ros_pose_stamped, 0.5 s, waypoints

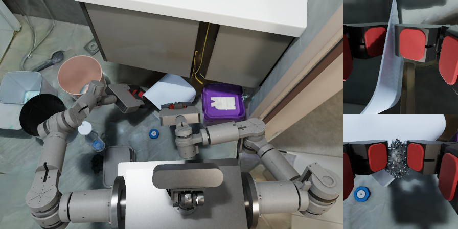R 501 -13 245, 56 1 -83, 4 -100 2, 5. L 645 153 77, 40 -52 -76, 80 60 1, 1. Camera -31 42 1570, 34 -2 -94, -4 -100 0
right_pose: {position: {x: 0.5013, y: -0.0133, z: 0.2449}, orientation: {x: 0.956, y: 0.022, z: 0.294, w: 0.003}}
right_gripper: {position: 0.0054}
left_pose: {position: {x: 0.6452, y: 0.1527, z: 0.0766}, orientation: {x: 0.421, y: 0.837, z: -0.153, w: 0.314}}
left_gripper: {position: 0.0012}

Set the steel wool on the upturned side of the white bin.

right_pose: {position: {x: 0.5947, y: 0.0145, z: 0.2389}, orientation: {x: 0.939, y: 0.046, z: 0.339, w: -0.022}}
right_gripper: {position: 0.0003}
left_pose: {position: {x: 0.6460, y: 0.1534, z: 0.0774}, orientation: {x: 0.423, y: 0.836, z: -0.153, w: 0.313}}
left_gripper: {position: 0.0000}
